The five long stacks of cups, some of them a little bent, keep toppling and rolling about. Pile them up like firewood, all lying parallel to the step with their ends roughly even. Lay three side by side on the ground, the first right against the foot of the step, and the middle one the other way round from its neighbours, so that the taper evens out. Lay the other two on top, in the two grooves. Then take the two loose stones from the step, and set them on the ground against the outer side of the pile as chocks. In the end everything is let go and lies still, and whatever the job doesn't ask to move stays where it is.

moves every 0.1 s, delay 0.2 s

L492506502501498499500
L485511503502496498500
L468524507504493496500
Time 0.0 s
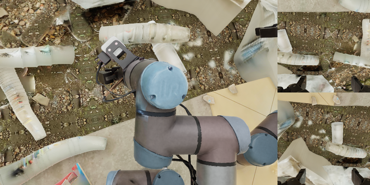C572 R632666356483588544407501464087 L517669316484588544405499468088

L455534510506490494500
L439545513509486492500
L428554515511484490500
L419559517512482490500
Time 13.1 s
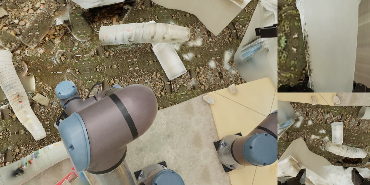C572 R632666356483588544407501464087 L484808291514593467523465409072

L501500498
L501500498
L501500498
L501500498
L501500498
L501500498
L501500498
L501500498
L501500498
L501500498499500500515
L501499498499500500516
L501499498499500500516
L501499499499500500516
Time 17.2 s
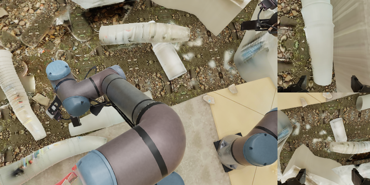C572 R626680365495590542400496497087 L480772298515593466522464410087

R467578544492551504500 L500421499
R467579545492551504500 L501437499
R467578545492551504500 L500451499
R466578545492551504500 L500468499
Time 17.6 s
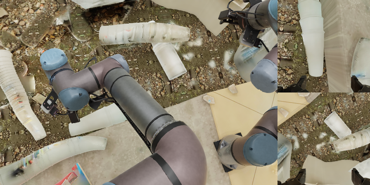C572 R618698376509593535408494538087 L480752298515593466522464410087

R467578545492552504500 L500480499
R466578545492552504500 L500490499
R466579545492552504500 L500495499
R467577544492551504500 L500498499
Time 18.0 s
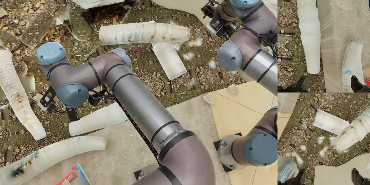C572 R610717387518596523432495573087 L480744298515593466522464410087

R468575543493549504500
R472567538493544504500
R475560534494539503500
R480547527495531503500
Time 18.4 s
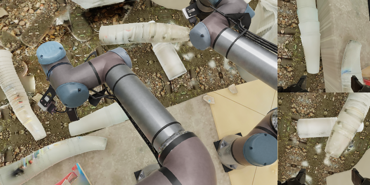C572 R601737398521598507472499596087 L481743298515593466522464410087

R484537521496524502500
R490525514497516501500
R494515509498510501500
R497508505499505500500
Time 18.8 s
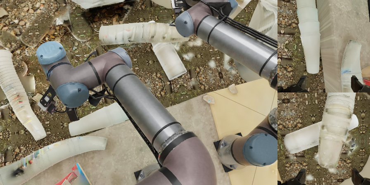C572 R597746404520598499494503600087 L481743298515593466522464410087

R499504502
R500502501
hold
hold
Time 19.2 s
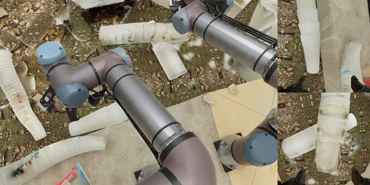C572 R596747405519598498497503600087 L481743298515593466522464410087

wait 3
R501508500
R503517501
R506532501
R508545501
R510551501
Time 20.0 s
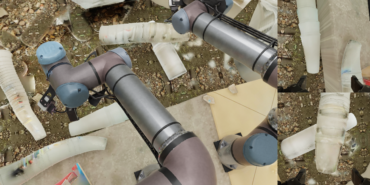C572 R597751405519598497497503600087 L480743298515593466522464410087

R510553500
R510550499
R509546499
R509542499
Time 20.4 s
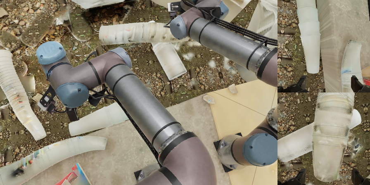C572 R599762405519598497497503600087 L480743298515593466522464410087

R508539499
R507534499
R506530499
R505521499
